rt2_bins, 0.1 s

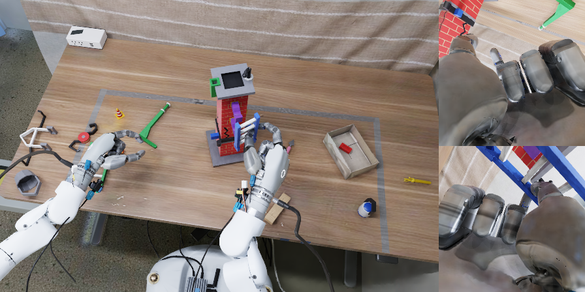R 508 -95 348, 87 49 -11, -49 87 -6, 5, tips -43 -155 229, -43 -166 229, -20 -143 134, 1 -143 131, 21 -149 124. L 506 223 181, 32 -76 -57, 93 37 3, 25, tips -64 148 218, -64 181 219, -32 149 122, -11 151 120, 9 156 112. Camera 32 -62 1116, 47 6 -88, 12 -99 0

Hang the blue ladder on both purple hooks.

0 131 126 121 129 132 120 255 128 128 128 128 128 128 128 128 128 128 128 128 128 128 128 128 128 128 128 128 128 182 128 128 128 128 128 128 128 128 128 128 128 128 128 128 128
